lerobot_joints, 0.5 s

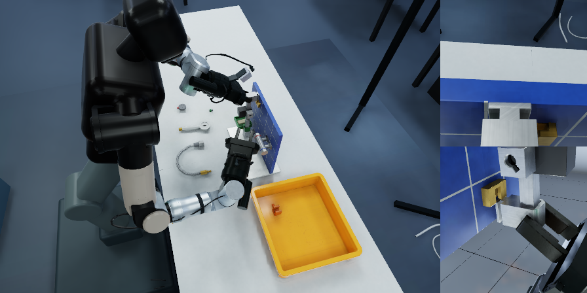R joints -14 -21 3 -92 -127 56 -15, 354 -82 248, 48 86 14, -88 48 3, 36. L joints -59 42 -55 -130 -2 96 8, 412 73 270, 83 -4 -56, 0 -100 6, 26. Camera 92 -727 1114, 15 57 -81, 97 -26 0
{"right_j1.pos": -13.7, "right_j2.pos": -21.2, "right_j3.pos": 2.6, "right_j4.pos": -92.3, "right_j5.pos": -126.9, "right_j6.pos": 56.1, "right_j7.pos": -14.8, "right_grip.pos": 66, "left_j1.pos": -58.7, "left_j2.pos": 41.6, "left_j3.pos": -54.9, "left_j4.pos": -130.2, "left_j5.pos": -2.2, "left_j6.pos": 95.7, "left_j7.pos": 7.9, "left_grip.pos": 47}

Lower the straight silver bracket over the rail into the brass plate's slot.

{"right_j1.pos": -13.7, "right_j2.pos": -21.2, "right_j3.pos": 2.6, "right_j4.pos": -92.3, "right_j5.pos": -126.9, "right_j6.pos": 56.1, "right_j7.pos": -14.8, "right_grip.pos": 66, "left_j1.pos": -62.0, "left_j2.pos": 37.0, "left_j3.pos": -57.3, "left_j4.pos": -126.7, "left_j5.pos": -3.5, "left_j6.pos": 100.4, "left_j7.pos": 9.6, "left_grip.pos": 0}
